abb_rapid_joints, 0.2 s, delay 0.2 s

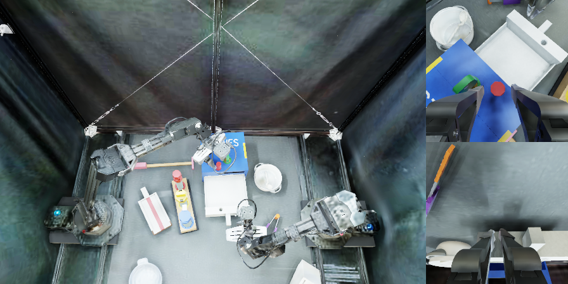R joints 20 15 27 -38 64 129, -8 -121 53, 57 5 -82, -7 100 1, 4. L joints 35 29 -20 -31 74 81, 209 -19 166, -33 -41 -85, -76 65 -2, 37. Camera -223 13 1228, 44 -1 -90, 1 -100 2
T_ROB_R: MoveAbsJ [20.2,15.1,26.5,-37.7,63.9,129.2], vmax, fine, tool0;
T_ROB_R: g_MoveTo 4.3;
T_ROB_L: MoveAbsJ [34.7,28.6,-20.2,-31.4,73.6,80.9], vmax, fine, tool0;
T_ROB_L: g_MoveTo 36.8;

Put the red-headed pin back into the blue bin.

T_ROB_R: g_MoveTo 3.7;
T_ROB_L: MoveAbsJ [34.7,30.0,-18.3,-31.5,72.3,81.7], vmax, fine, tool0;
T_ROB_L: g_MoveTo 36.4;
